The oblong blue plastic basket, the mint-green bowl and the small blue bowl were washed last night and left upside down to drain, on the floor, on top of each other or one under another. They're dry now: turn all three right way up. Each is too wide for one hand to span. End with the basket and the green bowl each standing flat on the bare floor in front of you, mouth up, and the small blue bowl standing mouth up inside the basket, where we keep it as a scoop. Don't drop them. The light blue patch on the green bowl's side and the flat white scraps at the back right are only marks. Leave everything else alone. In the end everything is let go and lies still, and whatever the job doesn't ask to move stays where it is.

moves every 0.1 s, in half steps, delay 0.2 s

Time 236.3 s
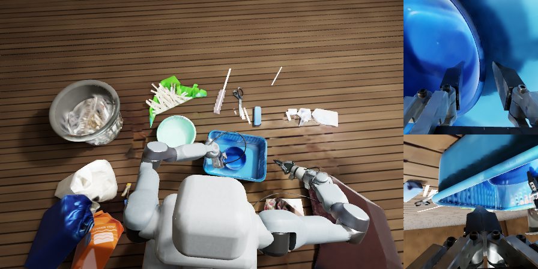C568 R614831343439556556428491431000e641717249 L541865350535594506408535484032e445742320

R500500500500500498540 L492482499
R500500500500500498540 L485462496
R500500500500500500540 L484442500
R500502500500500500540 L492432497
R500502500500500500540 L498426496
R498500500500498500540 L500424496
R498500500500500500533 L502422498e466480504
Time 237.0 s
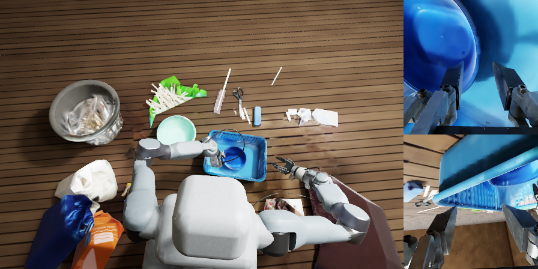C568 R615831343439556556428491431060e641717249 L537854350534594506408534484032e437738322

R500500502500500500520 L502422500e468482502
R500500500500500500509 L504422498
Re497508490 L504422498
Re497510488 L502430500
L502430500
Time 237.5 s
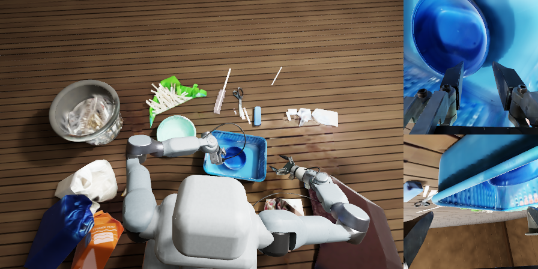C568 R614831343439556556429491431101e641717249 L536836349534594506408535484032e430732324

L500426500
L502428502
L502440500502500498540
L502452500500500500540
L502460498500500500540
